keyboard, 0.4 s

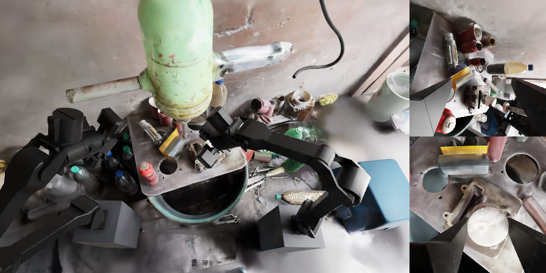R 38 718 374, -39 87 31, 59 -2 81, 42. L -243 580 343, 38 61 70, 57 -75 35, 76. Camera 835, 2 87 50, 100 -2 0

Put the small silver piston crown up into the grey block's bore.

R> d1 f8 s1 x42
